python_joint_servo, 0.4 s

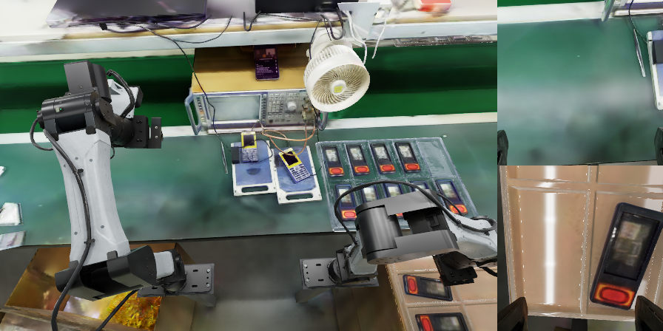R joints -91 79 47 -47 -3 -4, 4 -484 67, 4 -18 -98, -100 -7 -3, 73. L joints 12 76 99 -84 7 12, 273 267 323, 49 -2 -87, -4 -100 0, 98. Camera -129 16 842, 51 -1 -86, -4 -100 -2
right.servo_j([-1.581, 1.386, 0.819, -0.819, -0.044, -0.076])
right.gripper.move(0.073)
left.servo_j([0.209, 1.333, 1.735, -1.472, 0.116, 0.215])
left.gripper.move(0.098)

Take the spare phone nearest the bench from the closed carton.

right.servo_j([-1.643, 1.428, 0.781, -0.762, -0.022, -0.049])
right.gripper.move(0.072)
